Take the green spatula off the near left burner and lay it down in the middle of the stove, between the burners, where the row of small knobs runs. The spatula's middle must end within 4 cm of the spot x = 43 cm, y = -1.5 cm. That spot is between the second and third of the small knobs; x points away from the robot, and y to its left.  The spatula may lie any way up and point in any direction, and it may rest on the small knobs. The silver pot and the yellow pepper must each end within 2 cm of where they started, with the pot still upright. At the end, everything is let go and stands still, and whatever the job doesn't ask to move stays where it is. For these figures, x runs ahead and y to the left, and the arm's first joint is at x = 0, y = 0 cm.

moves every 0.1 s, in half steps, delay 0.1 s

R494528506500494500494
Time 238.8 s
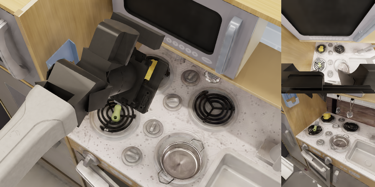C558 R492665360539570559583501444074

R489558513500488500494
R484570505496488502500
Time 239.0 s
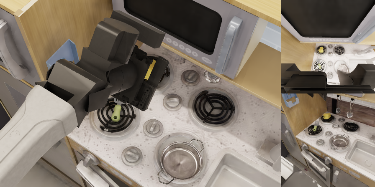C558 R493664363542565563583500445066

R470600499488482509493
R466602508492478506492
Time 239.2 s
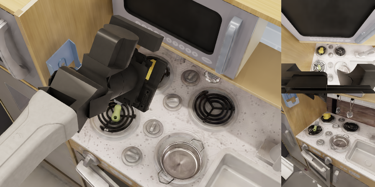C558 R493669363540566563585500447062

R464606510492476506500
R458614510490476506495
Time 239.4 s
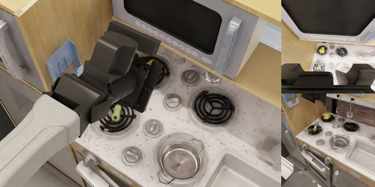C558 R491675365537565566587500452062

R459614514490476506491
R459618512486476509500
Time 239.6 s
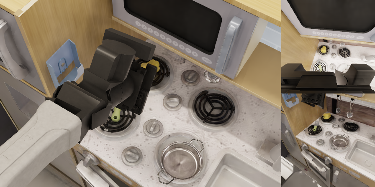C558 R490679368534563570590499456051

R458626510484476511493
R459624512486476509492
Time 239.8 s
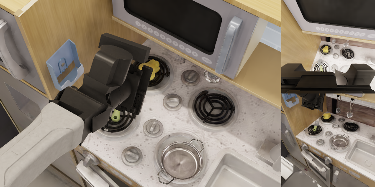C558 R488686370531564571592499461046

R456618508486478509500
R462596498484482509500
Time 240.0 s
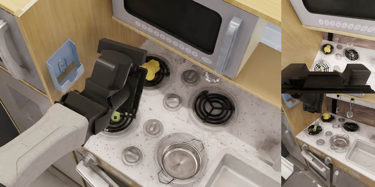C558 R486692373527563573594499466046

R466588494484486509491
R472580495488486507492
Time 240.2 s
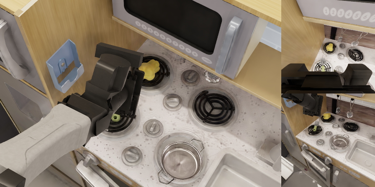C558 R485696374525564573595499469037

R470582491488486509500
R469582485486488509500
